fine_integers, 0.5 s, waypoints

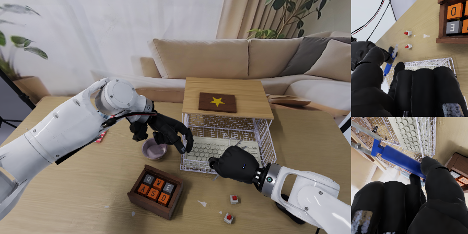R 405 -160 186, 27 31 -91, -64 -65 -41, 16, tips 6 -131 205, 13 -150 194, -20 -127 106, -7 -125 94, 13 -116 90. L 419 -42 245, -74 -61 -28, 58 -37 -73, 36, tips -22 131 208, -3 173 204, -19 130 106, -5 129 94, 12 123 88. Camera 93 -24 719, 70 1 -72, 1 -100 -1
40489,-16013,18643,-25367,10325,-1929,1616,558,-13085,20474,1285,-14975,19406,-2029,-12736,10626,-661,-12522,9442,1347,-11603,8980,41945,-4200,24507,-17448,-16971,18220,3613,-2219,13094,20811,-264,17311,20385,-1919,13002,10550,-458,12864,9416,1196,12274,8766

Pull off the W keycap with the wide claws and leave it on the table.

36707,-13807,20126,-25441,7459,-3245,0,554,-13098,20471,1289,-14966,19399,-2030,-12736,10625,-666,-12528,9438,1347,-11603,8980,43042,-9375,26544,-15598,-14853,19169,3559,-2238,13054,20826,-268,17319,20388,-1919,13003,10550,-459,12864,9416,1196,12274,8766
